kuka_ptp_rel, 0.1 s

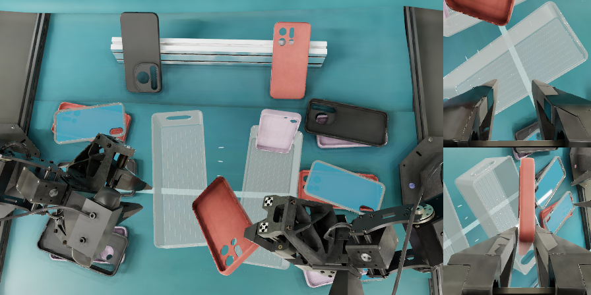R joints 27 -15 24 -28 42 -33, -125 -68 260, 0 72 -69, 28 66 69, 11. L joints -18 -20 33 17 45 4, -69 108 208, 3 -58 -81, -86 41 -32, 28. Camera -158 -31 790, 28 3 -96, 4 -100 -2

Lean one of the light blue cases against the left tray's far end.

R: PTP_REL {A1 -0.99, A2 -0.81, A3 0.90, A4 1.09, A5 -0.51, A6 1.48}
R: GRIP(0.0)
L: PTP_REL {A1 2.50, A2 -0.67, A3 0.86, A4 -2.15, A5 0.98, A6 1.54}
L: GRIP(28.8)
